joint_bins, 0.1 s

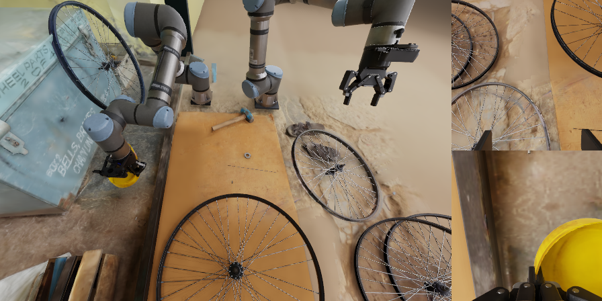R joints -95 -122 -81 -67 90 -5, 673 -411 120, 0 0 -100, 1 -100 0, 3. L joints -50 -82 -93 -72 73 37, 534 405 447, 47 2 -88, 1 -100 -1, 88. Camera 1025 -19 831, -58 -1 -81, -6 100 3

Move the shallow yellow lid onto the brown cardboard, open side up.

135 132 123 130 128 135 0 128 128 128 128 128 128 255
